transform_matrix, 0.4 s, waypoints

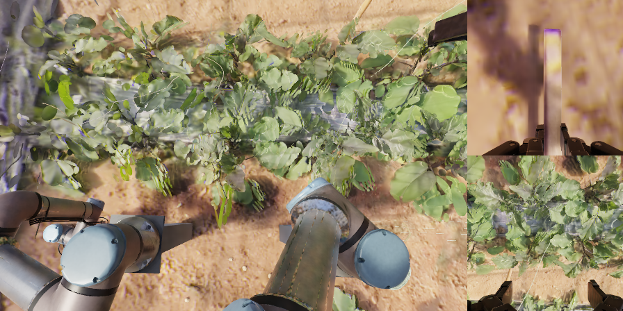R 369 -358 1133, 48 -1 -88, -2 100 -2, 88. L 1 780 87, 0 0 -100, -98 20 0, 20. Camera 75 3 1470, 25 1 -97, 2 -100 -1
right matrix: -0.878 -0.021 0.479 0.369 -0.029 1.000 -0.010 -0.358 -0.478 -0.023 -0.878 1.133; gripper: 0.088
left matrix: -0.198 -0.980 -0.002 0.001 -0.980 0.198 -0.002 0.780 0.002 0.002 -1.000 0.087; gripper: 0.020

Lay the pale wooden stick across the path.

left matrix: 0.066 -0.998 -0.001 -0.137 -0.998 -0.066 0.000 0.734 0.000 0.001 -1.000 0.106; gripper: 0.000
